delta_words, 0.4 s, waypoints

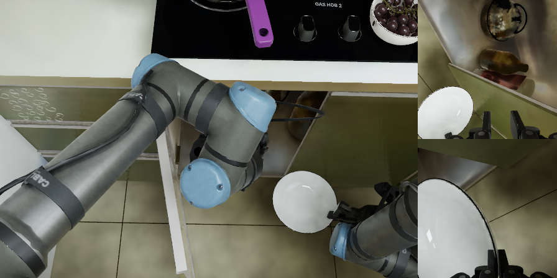R 347 1081 253, -48 83 27, 72 55 -42, 6. L 114 800 326, 38 78 50, 33 -62 71, 24. Camera 694, 0 91 41, 100 0 0

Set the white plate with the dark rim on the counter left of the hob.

R right 0 tipaway 0 close 6 L right 64 down 156 near 57 tipnear 1 cw 10 tipleft 5 close 1
